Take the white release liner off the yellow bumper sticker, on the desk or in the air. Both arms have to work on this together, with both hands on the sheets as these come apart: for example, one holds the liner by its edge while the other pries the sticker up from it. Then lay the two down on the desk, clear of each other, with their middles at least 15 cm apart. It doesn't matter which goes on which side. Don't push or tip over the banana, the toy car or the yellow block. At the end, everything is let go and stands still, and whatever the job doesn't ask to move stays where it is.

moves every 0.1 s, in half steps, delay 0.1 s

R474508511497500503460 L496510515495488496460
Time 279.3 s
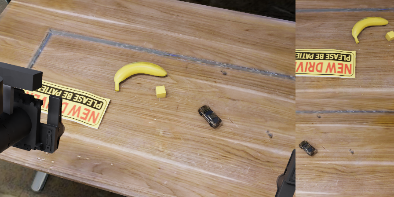C560 R566627285517566574597501476074 L446629315519568571597500474073

R446518522494500507460 L489518530488478492460
R441520525493502509460 L488522536486474490460
R436530528489504509462 L482532541482470489461
R440536529487508509483 L481538538480466488483
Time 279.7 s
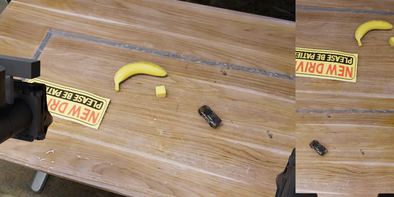C560 R558627288513566574598504479009 L446630319517569570598495481009

R449532525488510507500 L484532535482468491500
R441536525487508509500 L482536534480466490500
R441538525487510509500 L481538532478464490500
R447536520488508507500 L480538526478468490500
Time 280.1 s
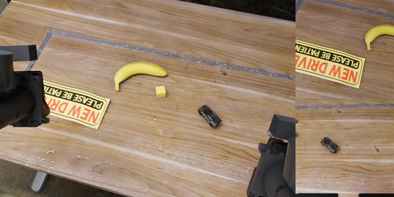C560 R548631293510570571597507479000 L444634326511573567599489496000

R442540521485508508500 L480542528476466489500
R440540523485508508500 L480546526474464489500
R447536520486508506500 L483542524476468491500
R441542519483508508500 L483546524476466491500
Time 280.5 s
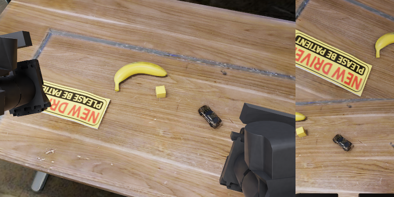C560 R537634298508572569597511478000 L442637333506578563598483513000

R439546518483508508500 L481550522474464491500
R446542514484508506500 L483544518476466491500
R440546514484506506500 L480550521474464491500
R439548516481508507500 L480552521472464488500
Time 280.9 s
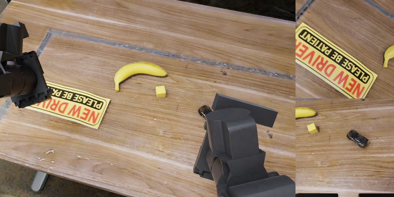C560 R527638302505575566596514477000 L440641339501582557593479529000

R446544516484508506500 L483548518476468491500
R442550515482506505500 L483552516474466491500
R440554512482506505500 L484556514472464490500
R447548512484506504500 L486550515474468491500
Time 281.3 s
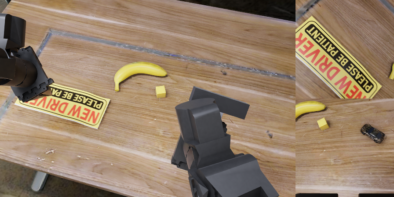C560 R516642307502578563595518475000 L438646345498587550586476545000

R442554513482506505500 L484556514474466491500
R440556514482506505500 L482560512470464489500
R446552514482504503500 L485554510474468491500
R441558510482504505500 L485558510472466488500
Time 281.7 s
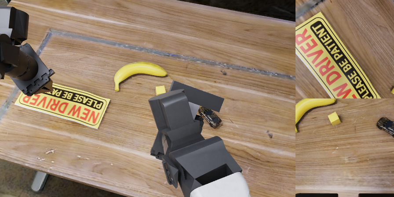C560 R506646312499580560594521473000 L436651350496590543577476559000

R437564509480504505500 L486562506470464488500
R446560508482504505500 L488556505472468488500
R440566508481502507500 L491564504470466488500
R438570506479502507500 L492568500468464487500
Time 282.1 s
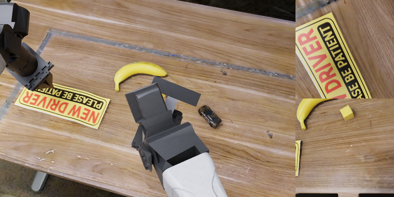C560 R497652316497582557593523471000 L434656355495594535565477572000

R445564505481502507500 L496562499472468488500
R443572505479500507500 L497566497471468486500
R449574498479500507500 L498566491471470486500
R450572501482500505500 L498562493473470486500
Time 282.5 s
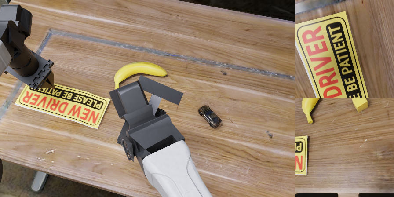C560 R488658320493584553592526470000 L432663359495596526552480583000

R467562493482500503500 L500552485476478489500
R474560491485500502500 L501548482476480489500
R482556491485500502500 L503544480478482490500
R484558491485500502500 L504544485482484491500
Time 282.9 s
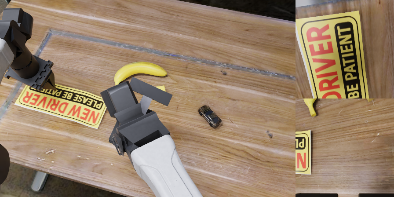C560 R483664321491586550591528469000 L432667360496598520541484590000

R484558491487500503500 L503546482482486491500
R486556492487500501500 L502544484481488493500
R486550492489500501500 L502546484481488493500
R485550494489500501500 L500546484481488493500
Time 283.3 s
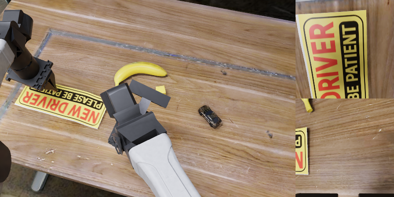C560 R482668321491587548590528467000 L432669360498598517535485592000

R485550494491500502500 L501544482481490493500
R483548495491498502500 L500538484483490493500
R485542494493498502500 L502534486487492494500
R488538492492498500500 L502532484487496496500
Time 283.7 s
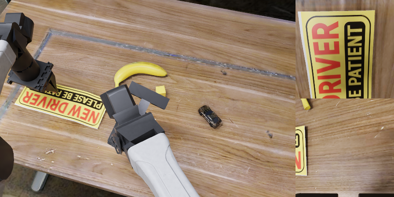C560 R481670322490588547590528467000 L432672360499599514531487594000

R490536491492498500500 L503530482487498496500
R493536490492500500500 L502530484488498497500
R493534490492500500500 L502530484488498497500
R493534488492498498500 L502530484488498497500
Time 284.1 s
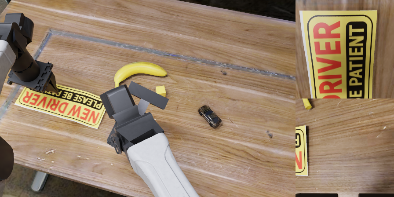C560 R481671322489587547590529467000 L432672360499599513530487594000

R495534488492498498500 L502528486488498497500
R496526491494498498500 L501524488490498499500
R500514494 L499516489492500500500
R503504497 L499502496
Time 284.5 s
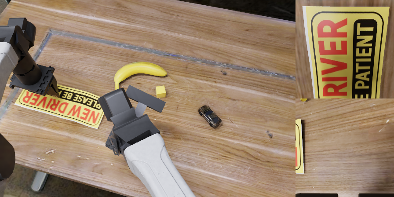C560 R479674321489589545590528467000 L432676358500600508529492595000

R505502497 L499490502
R505502497 L500486508
R504500499 L500486508506500500500
R502496501 L500488506
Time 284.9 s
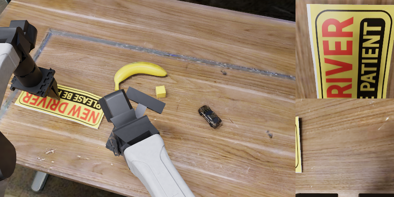C560 R480675320489589544590527466000 L432676357500600507529493595000

R501494502
R501494502 L499496502
R502494501 L499492502
R502494501 L499490504
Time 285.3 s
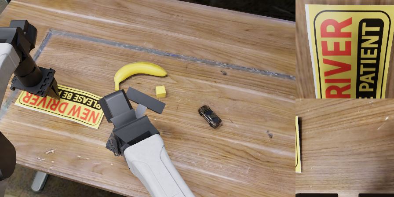C560 R480676320489589544590527466000 L432677358501600507529493595000

R502494501 L499488502
R500494500 L501482504
R499494502 L501484504
R500494500 L499490502
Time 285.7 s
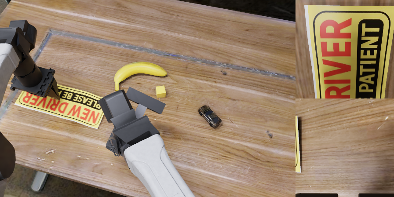C560 R480676320489589544590527466000 L432677358501600508529492595000

R499494502
R499494502
R499494502
R500494500
R499494502 L505526497
R499494502 L507550496
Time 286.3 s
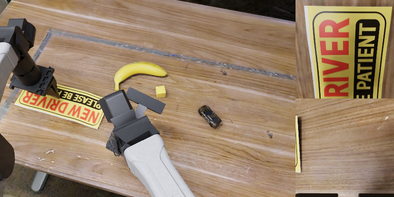C560 R480676320489589544590527466000 L432676358501600509529491595000

R499494502 L507552498
R500494500 L506538508
R500494500 L505520518508500500500
R499494502 L504516516506500502500
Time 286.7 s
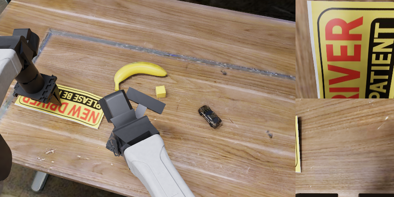C560 R480676320489589544590527466000 L432683356501600506529494595000

R500494500 L504516509
R500494500 L503518505
R499494502 L503522503
R500496500 L502526499
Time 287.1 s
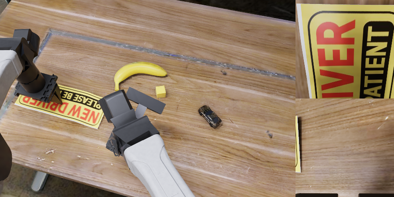C560 R480676320489589544590527466000 L432684358501600509529491595000

R500496500 L511524489498502501500
R500496500 L518526480494504500500
L534526462489510501500
L549528445485516502500
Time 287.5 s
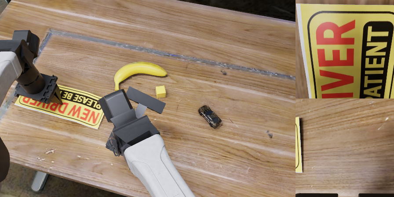C560 R480675320489589544590528467000 L432684357501599511529490595000

L564528428479520502500
L569530424479522502500
L565530425479522502500
L558530421476522504500
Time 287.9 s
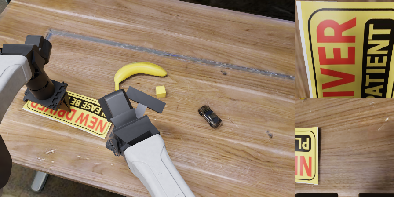C560 R480675320489589544590528467000 L440684350501600506536494593000

L555530422476522504500
L554530419476522504500
L555532414474522503500
L555532414474524505500
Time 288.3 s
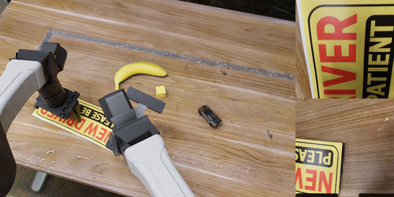C560 R480675320489589544590528467000 L448684342501600501544498590000

L540532432478518504500
L523532448481512503500
L503504459489504501500
L494476461496500501500
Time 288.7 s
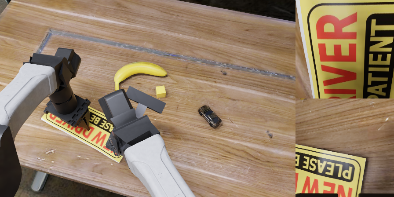C560 R480675320489589544590528467000 L454684337501600498550501587000

L495476465
L486462475502498499500
L480462484507496498500
L477466479507494498500
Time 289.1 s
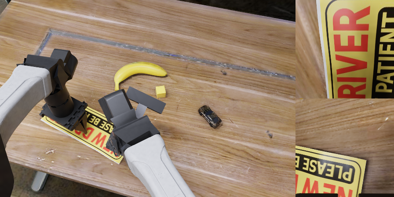C560 R480675320489589544590528467000 L453679332501600498550501587000

L479478486505496497500
L482492491505496497500
L484506489504498499500
L483512487504498499500
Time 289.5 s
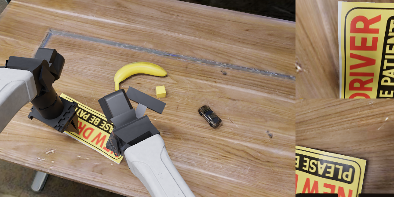C560 R480675320489589544590528467000 L450674330503600502547497588000

L482510489
L483506495506500500500
L486504498507500498500
L487504494507500498500
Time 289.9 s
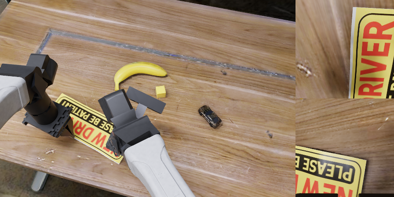C560 R480675320489589544590528467000 L447675327503600504545495589000

L489506495
L494506498
L498506501
L502506501
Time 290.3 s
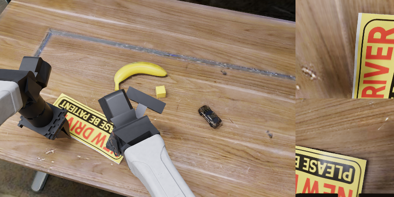C560 R480675320489589544590528467000 L445675327504600506544493590000

L501506498
L501506496
L501506496
L501506496
L501506496
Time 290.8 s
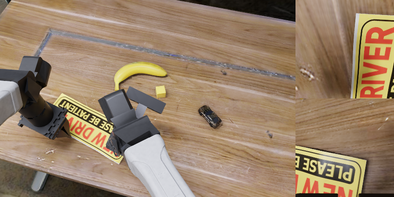C560 R480675320489589544590528467000 L445675327504600507544492589000

L501506496
L501504498
L501504498
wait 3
L499516502498502499500
L497528503498504499500
R492518500500506500500 L497538503
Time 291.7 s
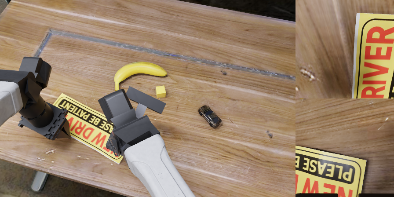C560 R480675320489589544590528467000 L445675327504600507545492589000

R486530498500508500500 L495542503498504501500
R482540499498510499500 L496544501
R482538499498510499500 L495536503496504501500
R487540501499508498500 L495534503
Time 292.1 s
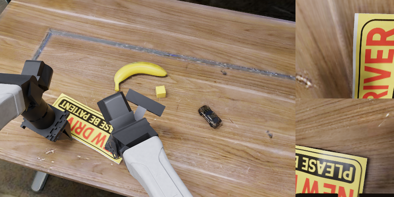C560 R478676320489589544589529464000 L445679327504600507547491588000

R495544503499506498500 L495534503
R501540502499504496500 L496530501
R502542501497504495500 L496532499
R502542501497504495500 L496534499
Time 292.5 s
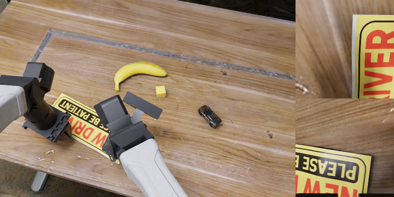C560 R477678320489589545588530463000 L445681328504600508548491587000

R502540501 L496532499
R502544499 L496534499
R502546499 L497534497
R502544499 L497532497
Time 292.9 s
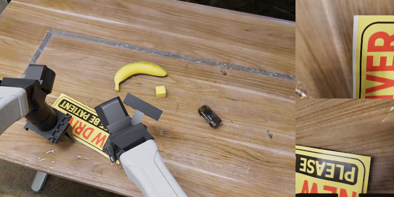C560 R477680320489589545588530463000 L445683328504600508548491587000

R502538499 L495528496
R502532501 L497522497
R500528500 L496518499
R502528501 L497518497
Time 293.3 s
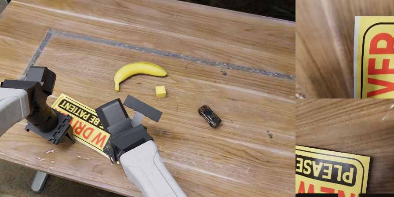C560 R477682320489589545588529463000 L445685328504600508548491587000

R501524498 L495518496
R501518498 L497516497
R501518498 L497516497
R501516498 L497516497
